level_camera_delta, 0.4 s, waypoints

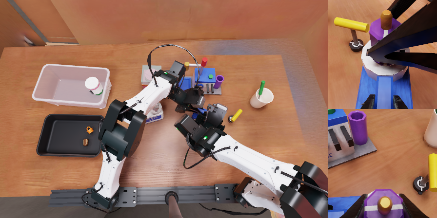R 191 678 229, 46 53 71, 86 -6 -51, 27. L 139 696 255, 79 51 -35, -42 2 -91, 14. Camera 801, -1 94 35, 100 1 0

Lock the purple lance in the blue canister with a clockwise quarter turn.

R506497502508495504473 L501500501498499501486
